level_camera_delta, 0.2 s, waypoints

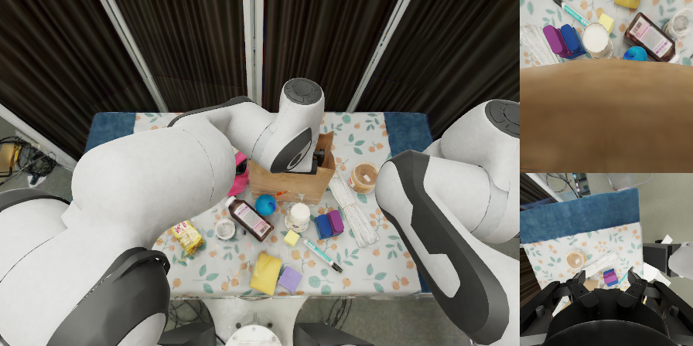R 306 636 200, 0 100 -1, -17 -1 -99, 85. L 90 754 339, 6 100 0, -99 6 11, 66. Camera 883, -1 92 39, 100 1 0

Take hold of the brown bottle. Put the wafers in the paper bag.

R500500500500500500501 L498473499500500500501
